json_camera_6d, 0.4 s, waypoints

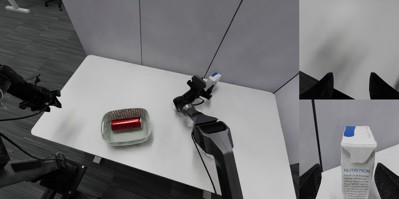R 309 -89 804, 74 -51 45, 67 62 -41, 62. L -399 30 614, 11 43 90, 94 -34 5, 41. Camera 703, 0 -54 -84
{"right": {"position": [0.309, -0.089, 0.804], "rotation": [0.069, -0.603, -0.795, 0.673, 0.616, -0.409], "gripper": 0.062}, "left": {"position": [-0.399, 0.030, 0.614], "rotation": [-0.332, -0.837, 0.435, 0.937, -0.345, 0.051], "gripper": 0.041}}

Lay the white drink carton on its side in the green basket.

{"right": {"position": [0.328, -0.093, 0.805], "rotation": [0.045, -0.578, -0.815, 0.627, 0.651, -0.427], "gripper": 0.061}, "left": {"position": [-0.399, 0.030, 0.614], "rotation": [-0.332, -0.837, 0.435, 0.937, -0.345, 0.052], "gripper": 0.040}}
